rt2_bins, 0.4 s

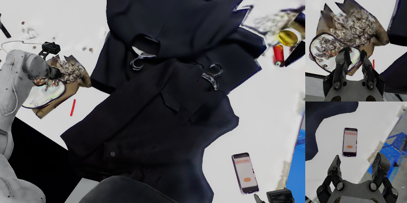R 378 -386 114, 66 40 -64, 61 -78 15, 99. L 417 619 77, 30 8 -95, 22 -98 -1, 27. Camera 189 1 1012, 32 17 -93, 47 -88 0

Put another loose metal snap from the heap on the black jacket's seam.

0 128 128 128 128 128 128 43 132 140 106 127 129 131 197
